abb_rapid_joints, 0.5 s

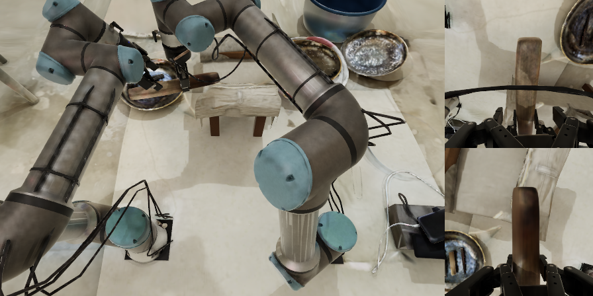R joints 125 -71 64 -83 -91 -71, 440 163 344, 0 -1 -100, -96 -27 0, 44. L joints 80 -107 105 -103 -119 61, 419 238 389, 15 -52 -84, 96 28 0, 82. Camera -175 19 986, 50 2 -87, 2 -100 -1
T_ROB_R: MoveAbsJ [124.9,-70.8,63.8,-82.8,-90.6,-70.7], vmax, fine, tool0;
T_ROB_R: g_MoveTo 44.3;
T_ROB_L: MoveAbsJ [80.5,-107.2,104.6,-102.7,-119.1,60.6], vmax, fine, tool0;
T_ROB_L: g_MoveTo 82.5;

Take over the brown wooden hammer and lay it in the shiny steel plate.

T_ROB_R: MoveAbsJ [126.5,-68.7,56.7,-77.9,-90.6,-69.2], vmax, fine, tool0;
T_ROB_R: g_MoveTo 4.4;
T_ROB_L: g_MoveTo 82.3;
